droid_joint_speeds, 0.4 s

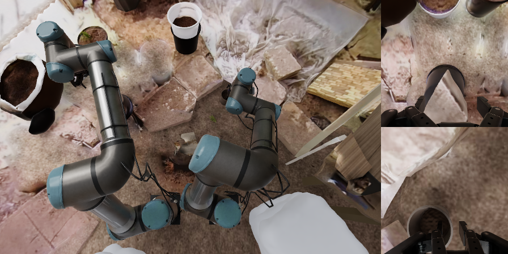R joints 68 -72 109 232 -83 -109, 571 -206 24, 6 11 -99, -100 6 -5, 32. L joints 106 -68 66 -85 -92 -207, 580 445 260, -3 -4 -100, 68 -73 1, 88. Camera 80 -3 1160, 29 1 -96, -1 -100 -1

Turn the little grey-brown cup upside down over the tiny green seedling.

[0.00, -0.01, 0.00, 0.00, 0.00, 0.00, 1.00, 0.00, 0.00, 0.00, 0.00, 0.00, 0.00, 0.00]
